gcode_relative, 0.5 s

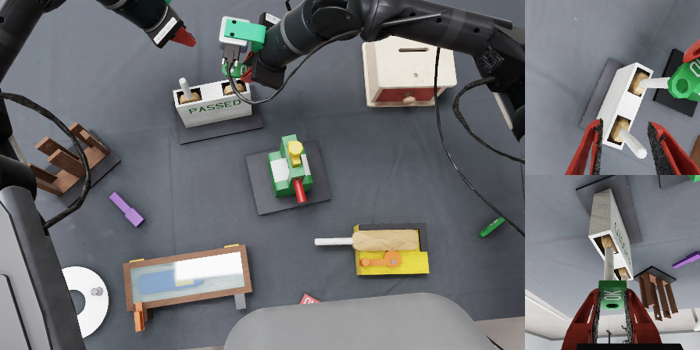R 542 43 226, 12 51 -85, -97 25 1, 24. L 598 144 260, -1 -45 -89, -86 -44 24, 31. Camera 211 64 921, 22 -3 -98, -12 -99 0

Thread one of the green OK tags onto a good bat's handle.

T1 G91 G1 X2.2 Y-2.3 Z-5.6 A0.0 B0.0 C0.0 S0.2
T2 G91 G1 X0.0 Y0.0 Z0.0 A0.0 B0.0 C0.0 S31.7
